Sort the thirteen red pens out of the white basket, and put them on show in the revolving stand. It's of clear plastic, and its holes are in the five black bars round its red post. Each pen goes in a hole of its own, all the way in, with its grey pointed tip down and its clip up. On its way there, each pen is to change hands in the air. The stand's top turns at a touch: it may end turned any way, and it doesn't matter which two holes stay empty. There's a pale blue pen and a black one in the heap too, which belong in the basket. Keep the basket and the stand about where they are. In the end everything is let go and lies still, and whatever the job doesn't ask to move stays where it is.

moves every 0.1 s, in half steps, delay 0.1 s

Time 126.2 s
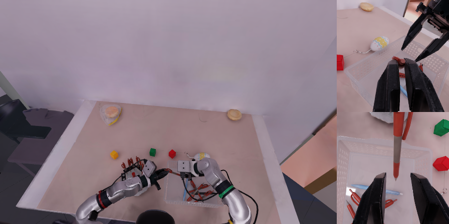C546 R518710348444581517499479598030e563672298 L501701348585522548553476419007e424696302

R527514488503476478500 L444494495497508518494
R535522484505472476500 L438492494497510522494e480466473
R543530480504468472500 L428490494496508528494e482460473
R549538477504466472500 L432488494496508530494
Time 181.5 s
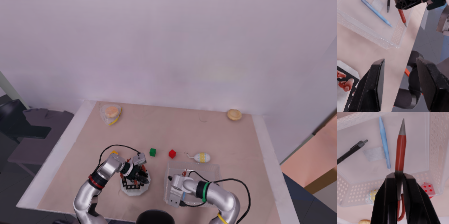C546 R517722338511595529405501533008e550661302 L481703337574566485526452417036e429676307

R453474487525460489493 L524502497476498495500
R453474485525460489493 L524502497476498495500
R455474485524462491493 L522500497478498495500
R459474486522466493493 L520500497482498495500
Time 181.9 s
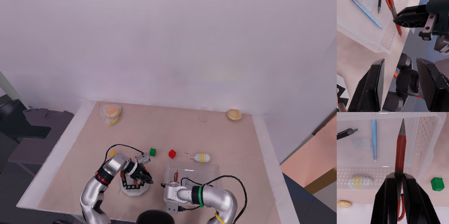C546 R510719334510590543401506511008e546658302 L486703336576561476525440425036e434677311

R465476488518472495493 L514500497486498497500
R469478492516478495493e490496501 L512498497488498497500
R476480493514482497493e492498502 L510500499490498499500
R476482495512484499493 L508498500492500496500e508488502
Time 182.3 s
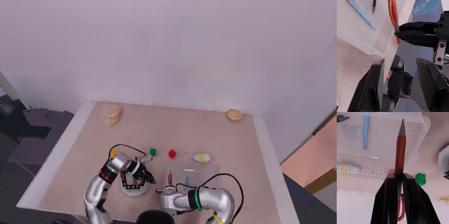C546 R506717332507586551401510496008e544656302 L488704336577558472525433430036e436677313

R480484495510486497493 L508498500492500498500e508486502
R480484495510486497493 L508500498494500496500
R480482495510486497493 L506502500492498498500
R482484497508488500493 L506500500
